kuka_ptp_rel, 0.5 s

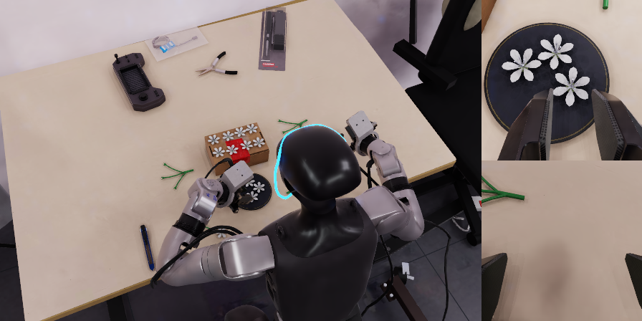R joints -8 -35 -18 -1 14 24 27, 336 -288 43, 91 13 -40, 22 -95 20, 82. L joints -36 46 -28 -25 -18 51 -50, 243 36 39, 13 -69 -71, -98 -20 2, 28. Camera -301 267 1070, 52 -20 -83, -36 -93 0

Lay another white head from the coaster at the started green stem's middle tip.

L: PTP_REL {A1 0.97, A2 -3.16, A3 -3.49, A4 4.56, A5 2.86, A6 -4.36, A7 2.24}
L: GRIP(33.9)
